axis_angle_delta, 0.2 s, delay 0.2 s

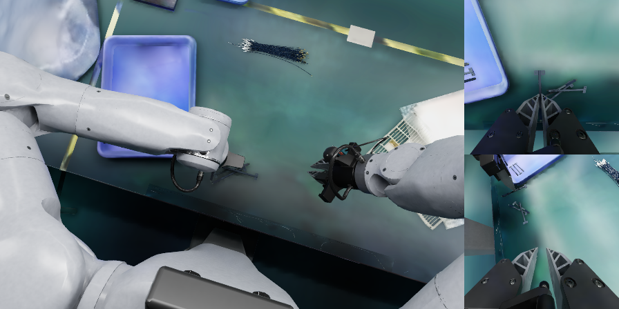R 277 -140 96, 1 49 -87, 94 -31 -16, 14. L 232 85 52, -1 -2 -100, 4 -100 2, 3. Camera 146 15 855, 15 4 -99, 29 -96 0

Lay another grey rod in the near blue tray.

right position: -2.5 7.0 -2.0; rotation: -0.81 -0.17 0.55 18.3; gripper: 1.4
left position: 3.7 13.0 0.1; rotation: 0.00 -0.02 -1.00 47.4; gripper: 0.0
